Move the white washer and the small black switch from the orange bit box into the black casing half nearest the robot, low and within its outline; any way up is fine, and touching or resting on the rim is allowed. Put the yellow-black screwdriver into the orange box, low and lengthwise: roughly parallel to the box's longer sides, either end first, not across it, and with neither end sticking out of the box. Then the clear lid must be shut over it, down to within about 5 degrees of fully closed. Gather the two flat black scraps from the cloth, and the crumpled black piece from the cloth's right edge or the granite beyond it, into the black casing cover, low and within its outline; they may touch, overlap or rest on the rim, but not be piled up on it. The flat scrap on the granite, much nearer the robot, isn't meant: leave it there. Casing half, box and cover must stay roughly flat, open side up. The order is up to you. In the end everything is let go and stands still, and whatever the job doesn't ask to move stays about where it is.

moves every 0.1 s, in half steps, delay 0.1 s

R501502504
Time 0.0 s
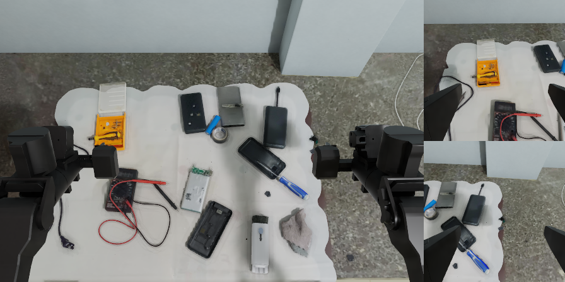C563 R574658327498565576600500503086 L429659330501564577600500499086

R501506514495498497500
R503512528489496494500
R504520542486492492500
R505530552482490491500
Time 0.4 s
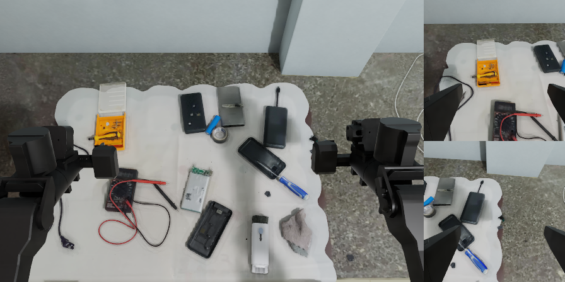C563 R575660332498570571600497505086 L429659330501564577600500499086

R507540564478488490500
R509550570476486490500
R509566574474484490500
R512576575472482491500
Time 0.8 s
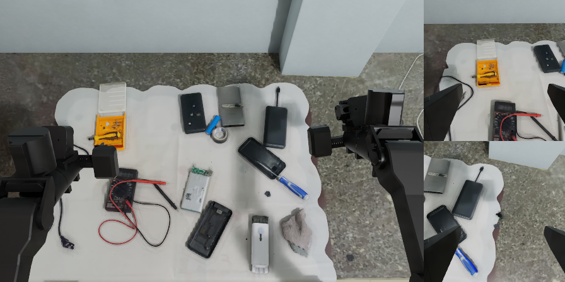C563 R576671346497581558599493516086 L429659330501564577600500499086

R515588574470482491500
R514594569470480493500
R515602560473480495500
R516606552473482497500
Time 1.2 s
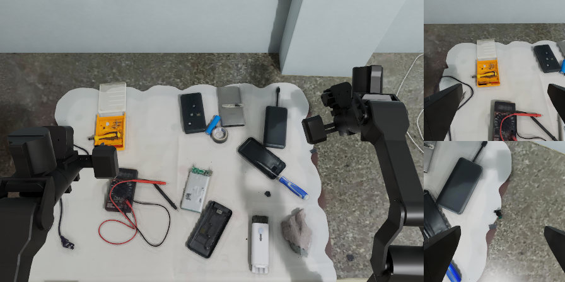C563 R579690360494592539595493530086 L429659330501564577600500499086

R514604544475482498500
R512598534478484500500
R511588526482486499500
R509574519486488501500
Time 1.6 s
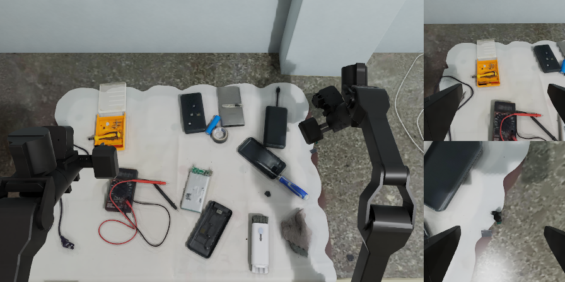C563 R582710367492597522591498541086 L429659330501564577600500499086

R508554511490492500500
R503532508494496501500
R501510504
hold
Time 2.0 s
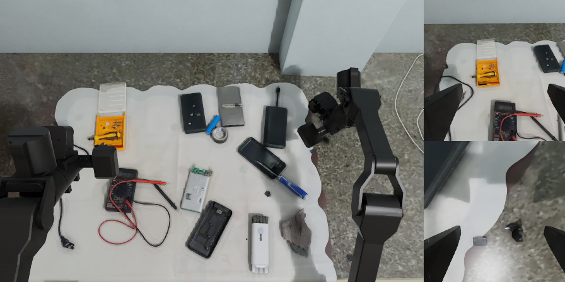C563 R582718369490598517589501545086 L429659330501564577600500499086

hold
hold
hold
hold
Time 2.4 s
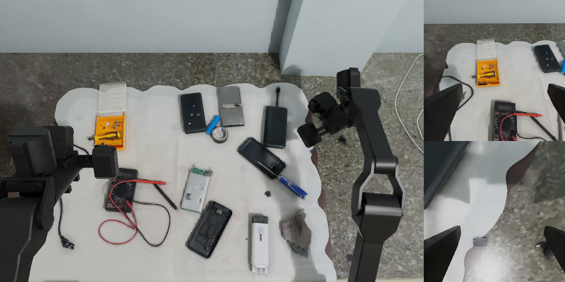C563 R582718369490598517589501545086 L429659330501564577600500499086

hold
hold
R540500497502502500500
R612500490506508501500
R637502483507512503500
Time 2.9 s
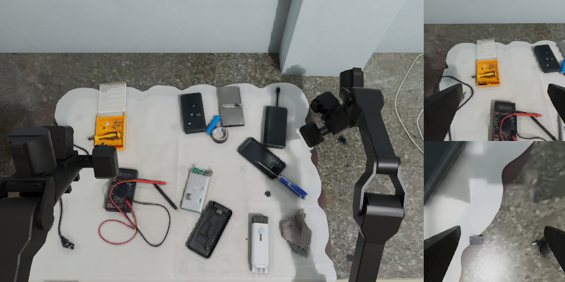C563 R591718368490598519590501543086 L429659330501564577600500499086

R579502488502508502500
R514500498
R492500501
hold
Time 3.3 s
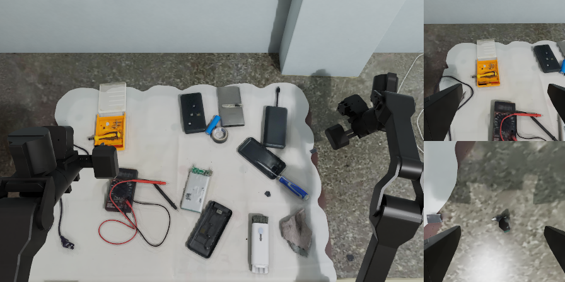C563 R601718367490597520591501540086 L429659330501564577600500499086

hold
hold
hold
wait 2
R500504502500496500460
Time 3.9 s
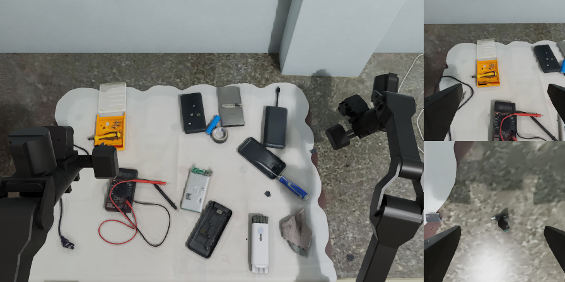C563 R602718367490597520592501540086 L429659330501564577600500499086

R501506504500492498460
R501506506500492498470
R499506504500492498492
R499506504500492498508
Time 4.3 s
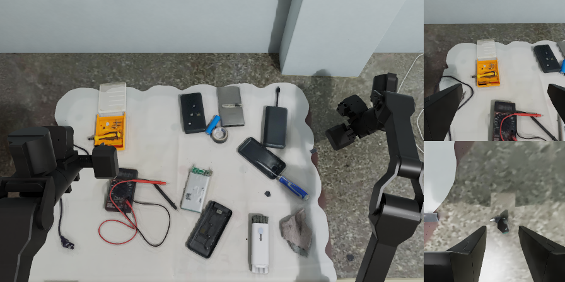C563 R601720367490598519590501544044 L429659330501564577600500499086

R501506506500492498500
R501508506498492498500
R501508504498492498500
R499506504500492498500
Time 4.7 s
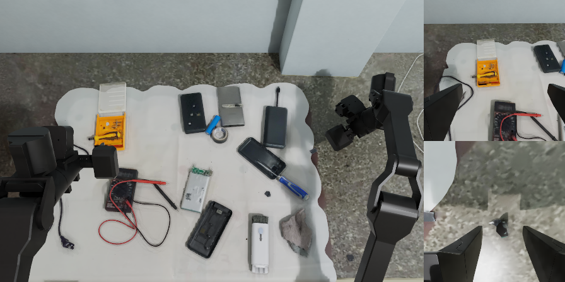C563 R601721368489598517587501549041 L429659330501564577600500499086

R501508504500492498500
R501508506498492498500
R501506506500492498500
R501508504
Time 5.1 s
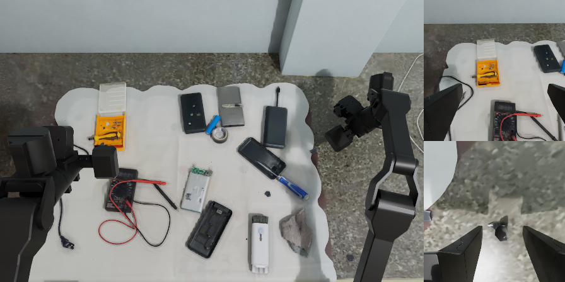C563 R601723369489598516584500554041 L429659330501564577600500499086

R500510502
R500510500
R500508500
R500508500
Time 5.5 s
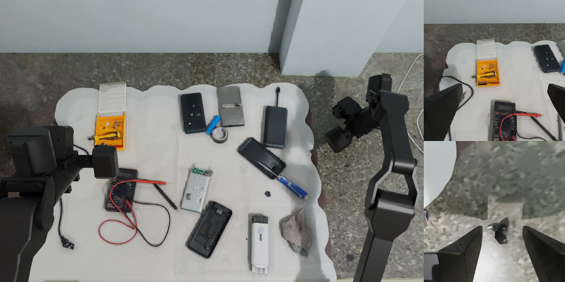C563 R601725370489598516584500555041 L429659330501564577600500499086

R500508500
R500508500
R500508500
R500508500
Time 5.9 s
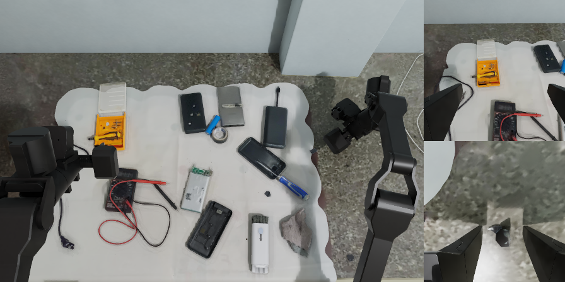C563 R601726369489598516584500555041 L429659330501564577600500499086

R500508500
R500510500
R500508500
R500508500
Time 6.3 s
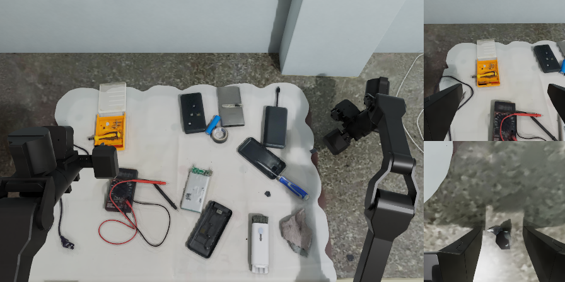C563 R601728369489598516584500555041 L429659330501564577600500499086

R500508500
R500500500
R500500500
hold
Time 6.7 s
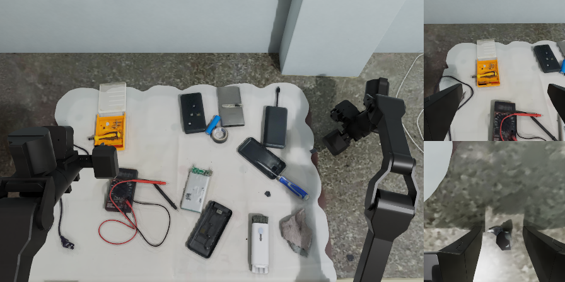C563 R601728369489598517584500555041 L429659330501564577600500499086

hold
hold
R500504500500500500460
R500502500500500500460
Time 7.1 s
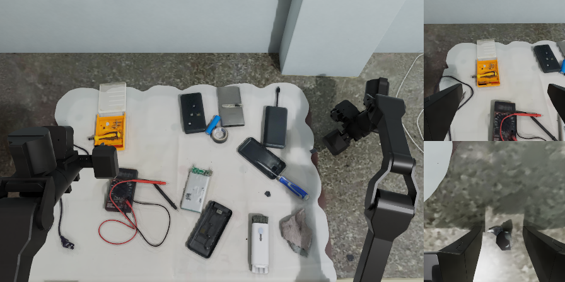C563 R600728369489598516584500555027 L429659330501564577600500499086

R502494498502500500473
R511490502504502497484
R506496499500502498485
R502498498500500500485
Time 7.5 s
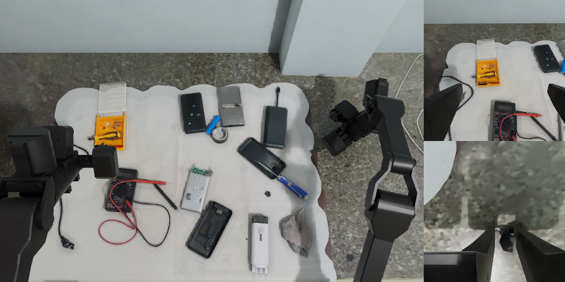C563 R601728369490598517584500555016 L429659330501564577600500499086

R500472500
R500448500504500499490
R467436500
R434440496501498504490
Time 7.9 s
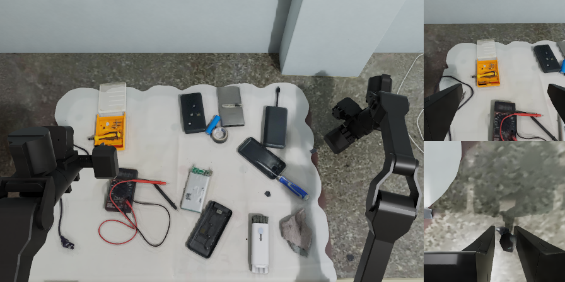C563 R599720369490598518584498555016 L429659330501564577600500499086

R416442495
R416442495
R420438496504500499490
R418440495
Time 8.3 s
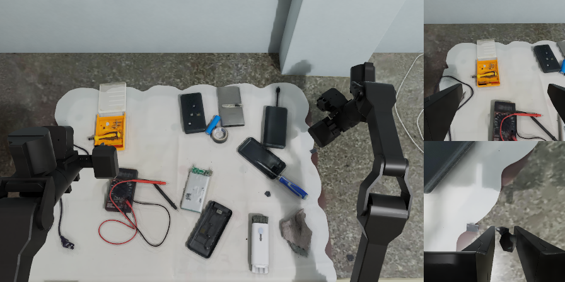C563 R582709368488598518583500556016 L429659330501564577600500499086

R418442495506500501490
R420442494511500502490
R453466496508500501490
R486488499
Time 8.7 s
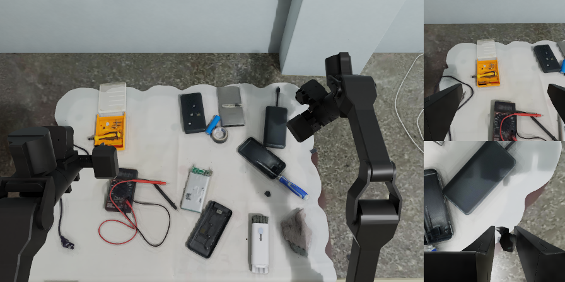C563 R567698367487596523583497556016 L429659330501564577600500499086

hold
hold
hold
hold
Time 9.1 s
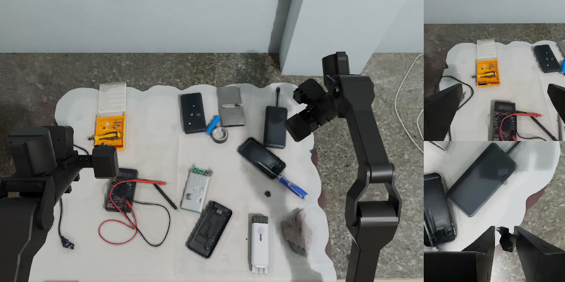C563 R568699367488597523583497555016 L429659330501564577600500499086

hold
R478514502496500501490
R422554506492500501490
R360604499486498499490
R326630481483498497490
R338624468485498497490
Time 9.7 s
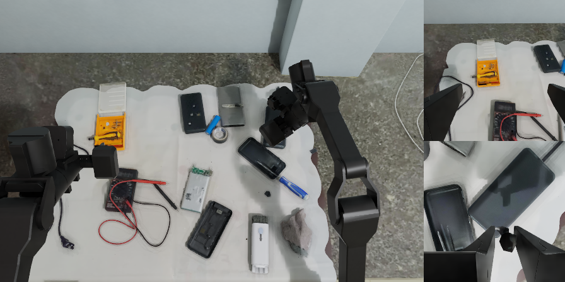C563 R544716366489598515582501557016 L429659330501564577600500499086

R391584471491500497490
R457536487
R493506497
hold
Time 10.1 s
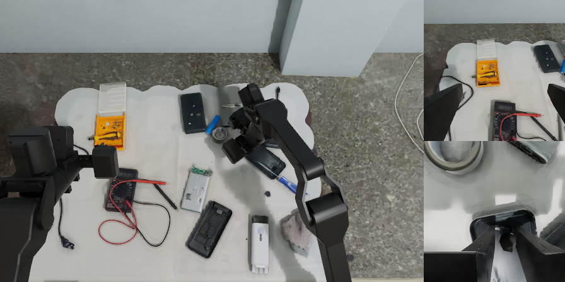C563 R530726362490599511582502557016 L429659330501564577600500499086

hold
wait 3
R502500500500500500514
R502500500500500498512
R500478500500500500511
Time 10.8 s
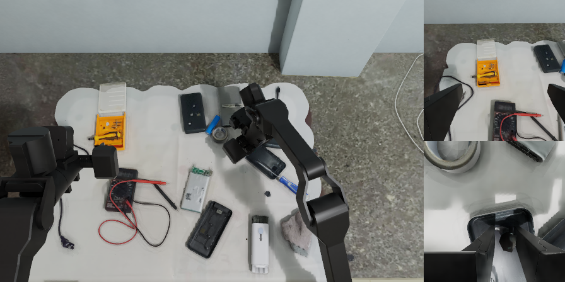C563 R531726362490599511582501557031 L429659330501564577600500499086

R500456500
R536442499498516500500
R569440498496532501500
R589440498496542503500
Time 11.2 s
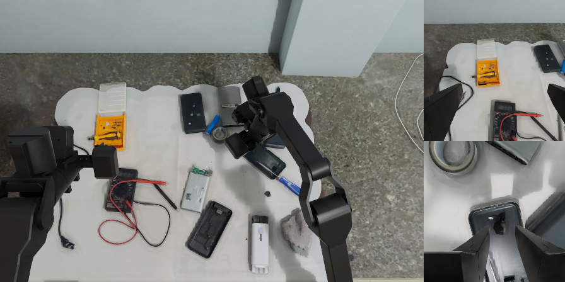C563 R537716362491599511587502548026 L429659330501564577600500499086

R587440497496540503500
R585440497499540504500
R587440497503540504500
R553464499504524501500
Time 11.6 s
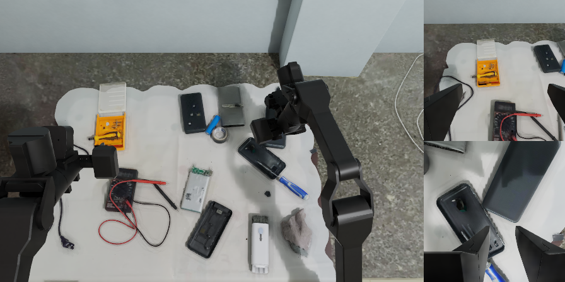C563 R554704361492599513597505522026 L429659330501564577600500499086

R518488499502508500500
R496500499
hold
hold
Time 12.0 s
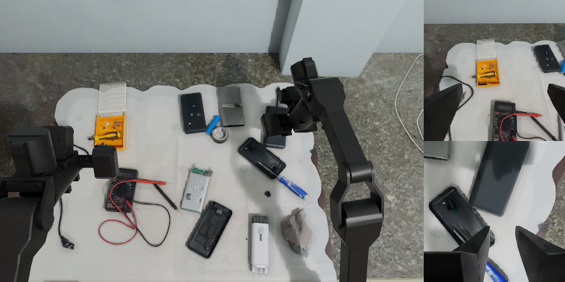C563 R557702361493599514598504518026 L429659330501564577600500499086

hold
hold
R502502500498502500500
R506506501498510500500
R513512502496522503500
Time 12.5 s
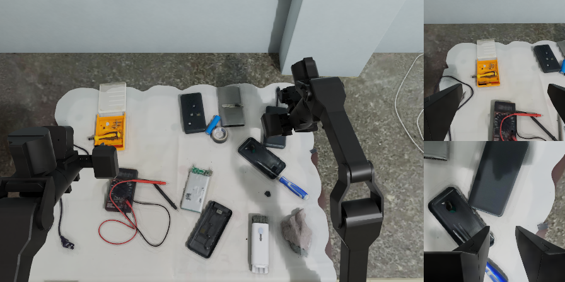C563 R557703361493599513599504517026 L429659330501564577600500499086

R518520501494532503500
R522524500493538505500
R527528501493546505500
R529532501491552506500
